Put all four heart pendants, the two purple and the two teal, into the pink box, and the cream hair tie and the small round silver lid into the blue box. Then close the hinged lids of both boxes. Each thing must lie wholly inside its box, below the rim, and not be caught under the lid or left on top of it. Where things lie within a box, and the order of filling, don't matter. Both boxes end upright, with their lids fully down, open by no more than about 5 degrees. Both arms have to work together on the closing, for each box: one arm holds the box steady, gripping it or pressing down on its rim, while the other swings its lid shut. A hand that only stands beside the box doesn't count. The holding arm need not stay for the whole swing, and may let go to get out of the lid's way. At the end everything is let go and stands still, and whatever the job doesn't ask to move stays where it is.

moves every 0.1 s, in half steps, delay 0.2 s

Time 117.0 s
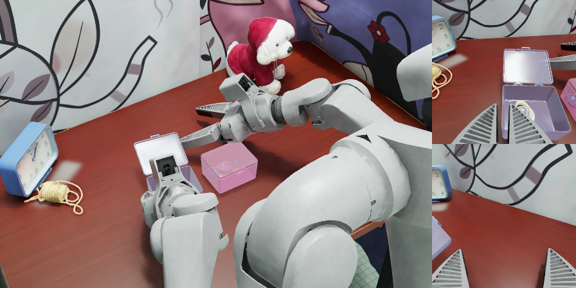C542 R479748530421550536541499591118e603713439 L467744475472562574593498537016e485699330 E500542

hold
hold
hold
hold
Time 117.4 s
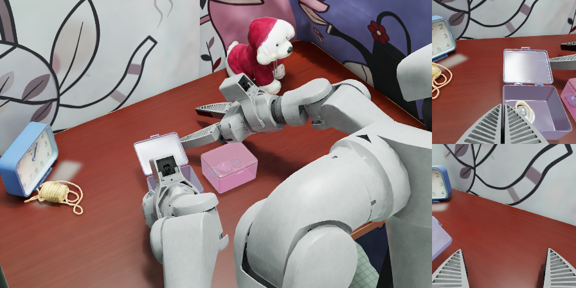C542 R479748530421550536541499591118e603713439 L467744475472562574593498537001e485699330 E500542

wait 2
R503478495
R504458491
R507448483
R511448478
R516454470
R521462461
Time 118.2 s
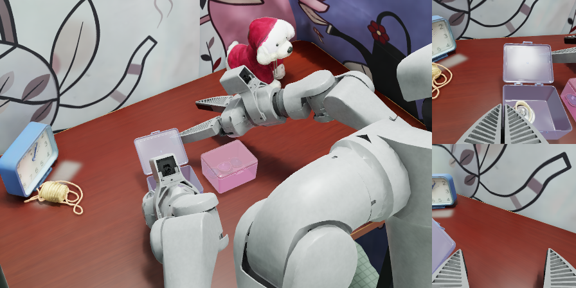C542 R479740527421550535540499591118e603713438 L467744475472562574593498537001e485699330 E500542

R525476454
R526484450 Le487494501
R517498466 Le487492501
R513502468
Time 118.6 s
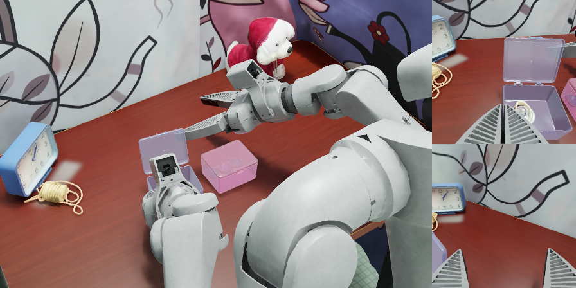C542 R483733519421550536541499591118e606713435 L467744475472562574593498537001e485698330 E500542

R514500466
R514500463
R511502474
R511506478
